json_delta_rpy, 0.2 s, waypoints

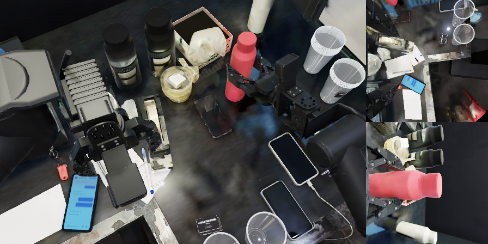R 686 -252 181, 92 26 -29, 28 -96 1, 60. L 450 102 298, 0 0 -100, -12 99 0, 108. Camera 222 50 889, 42 -13 -90, -29 -96 0

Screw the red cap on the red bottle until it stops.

{"right": {"position": {"x": 40.3, "y": -16.8, "z": 4.3}, "rotation": {"roll": 0.6, "pitch": -0.9, "yaw": -9.8}, "grip": 0.42}, "left": {"position": {"x": 0.0, "y": 0.0, "z": -0.1}, "rotation": {"roll": 0.0, "pitch": 0.0, "yaw": -0.1}}}
